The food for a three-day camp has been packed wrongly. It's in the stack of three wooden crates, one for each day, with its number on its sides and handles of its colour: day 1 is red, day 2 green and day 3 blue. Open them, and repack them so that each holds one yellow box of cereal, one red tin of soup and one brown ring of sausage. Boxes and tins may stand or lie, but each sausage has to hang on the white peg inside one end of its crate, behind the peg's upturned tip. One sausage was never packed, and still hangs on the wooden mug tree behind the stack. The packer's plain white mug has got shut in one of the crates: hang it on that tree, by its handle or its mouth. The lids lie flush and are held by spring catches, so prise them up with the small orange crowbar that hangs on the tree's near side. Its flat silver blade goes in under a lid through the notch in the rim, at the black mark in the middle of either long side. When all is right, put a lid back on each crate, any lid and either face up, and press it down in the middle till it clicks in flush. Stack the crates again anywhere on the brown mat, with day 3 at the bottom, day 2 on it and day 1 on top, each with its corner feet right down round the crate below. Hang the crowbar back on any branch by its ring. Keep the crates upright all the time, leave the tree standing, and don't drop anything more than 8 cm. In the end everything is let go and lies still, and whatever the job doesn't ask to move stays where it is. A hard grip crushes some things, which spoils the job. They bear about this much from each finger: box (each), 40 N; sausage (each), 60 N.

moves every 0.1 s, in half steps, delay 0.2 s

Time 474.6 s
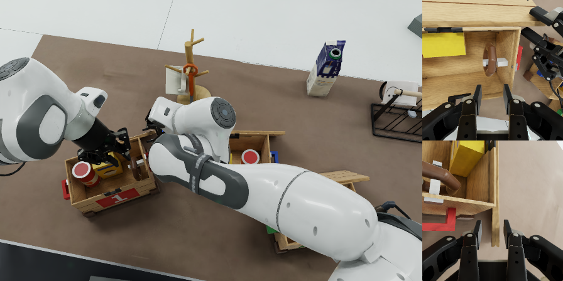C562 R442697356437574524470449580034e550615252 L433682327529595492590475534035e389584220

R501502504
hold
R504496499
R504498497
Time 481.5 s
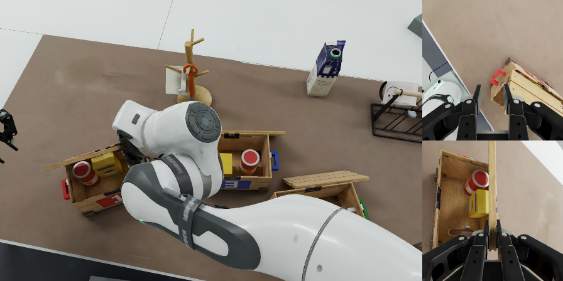C562 R433668332437574523473452583011e554598235 L375654320500600500560500580035e398590203

R517504505
R519504502
R518504500
R518504499
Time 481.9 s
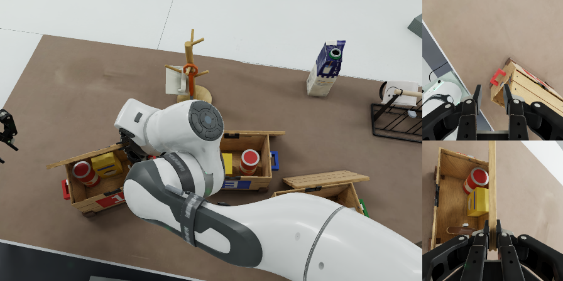C562 R434668333437574523473451583011e554599236 L375654320500600500560500580035e398590203

R518502497
R516502497
R514502497
R512506498
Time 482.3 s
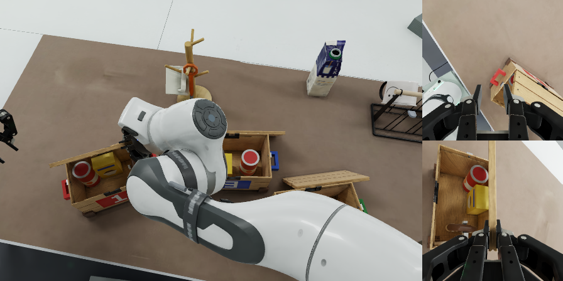C562 R435669334437574523473451583011e555599236 L375654320500600500560500580035e398590203

R510508498
R508510500
R506514501
R506512501
R506512501
R506508501
R506506501
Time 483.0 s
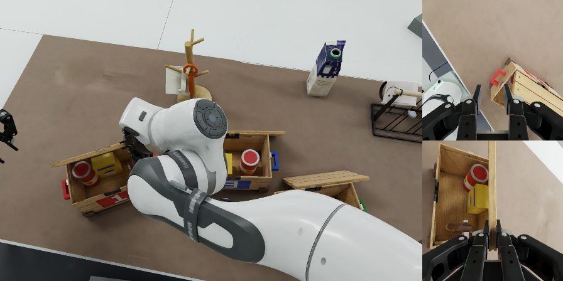C562 R435669334437574523473451583011e555599236 L375654320500600500560500580035e398590203

R506506501
R506506501
R506506501
R506506501
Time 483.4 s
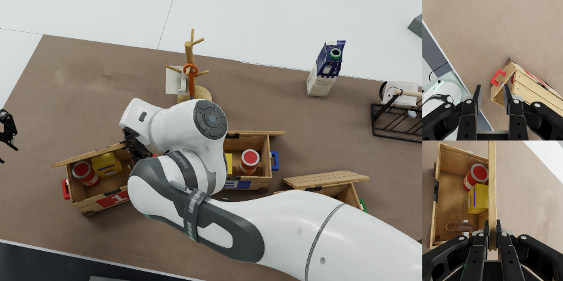C562 R435670334436574523473451583011e555599237 L375654320500600500560500580035e398590203

R506504501
R506504499
R506504499
R506504499
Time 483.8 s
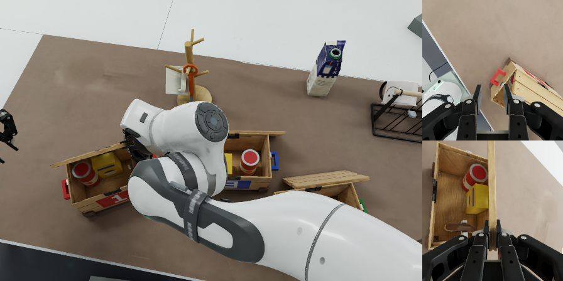C562 R435670335436573524474450583011e555599237 L375654320500600500560500580035e398590203

R506504499
R506504499
R506504499
R496506503500500498529
R487506505500500498529
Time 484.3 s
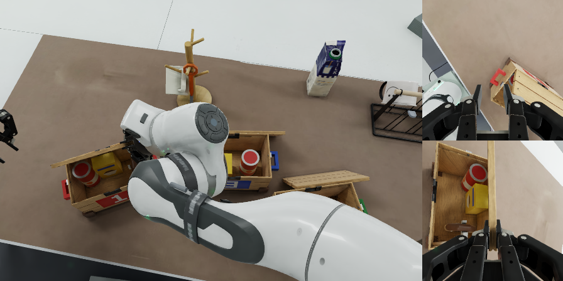C562 R435670334436573524474450583011e555599236 L375654320500600500560500580035e398590203

R489504504500500498529
R487500505500500500516
R489500496
R494504489
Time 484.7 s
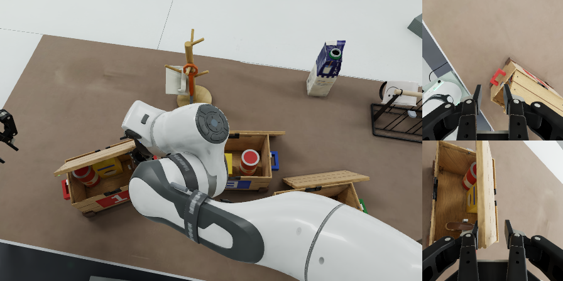C562 R436671334436573524474450583038e555599237 L375654320500600500560500580035e398590203

R501516475
R506524460
R509530451
R512532449
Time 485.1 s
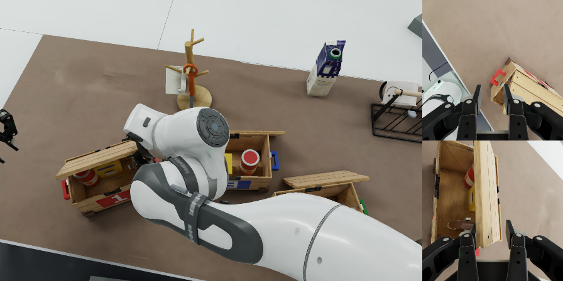C562 R436673334437574524475451583040e555599237 L375654320500600500560500580035e398590203

R511534453
R508534460
R502530469
R497524476
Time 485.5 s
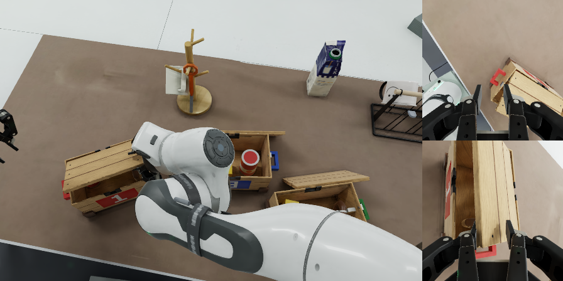C562 R439682328437574524475451584040e556597236 L375654320500600500560500580035e398590203

R494502481
R490484482
R490476478
R493470473
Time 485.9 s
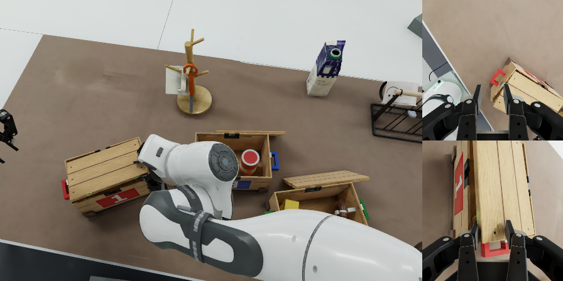C562 R442688325437574525475450583040e557597236 L375654320500600500560500580035e398590203

R495462464
R498454458
R495456464
R493462475
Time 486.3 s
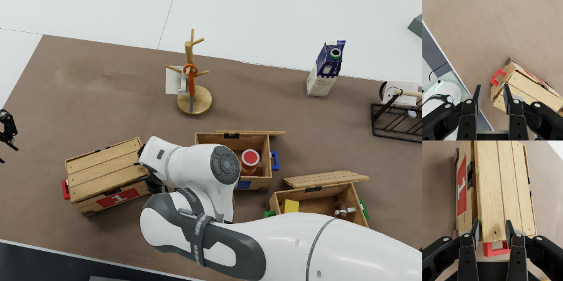C562 R442687323437574525475450583040e558596234 L375654320500600500560500580035e398590203

R491472483
R489480488
R486484489
R484482489
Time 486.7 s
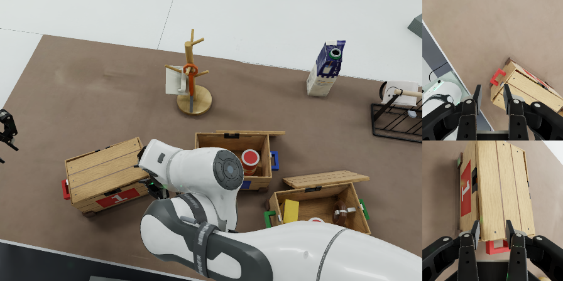C562 R443684320437573526475450583040e559594231 L375654320500600500560500580035e398590203

R486482491
R489484494
R494490499
R494494503
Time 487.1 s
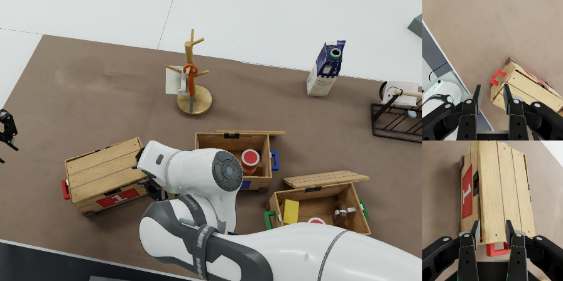C562 R442683319437573525474450582040e559593231 L375654320500600500560500580035e398590203

R495498505
R495500505
R494502503
R496504503
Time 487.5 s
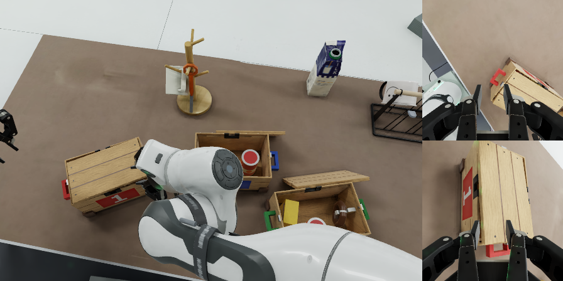C562 R442681318436573524474450583040e560593230 L375654320500600500560500580035e398590203

R496504503
R496504503
R496504503
R496504503
R496504503
R496502503
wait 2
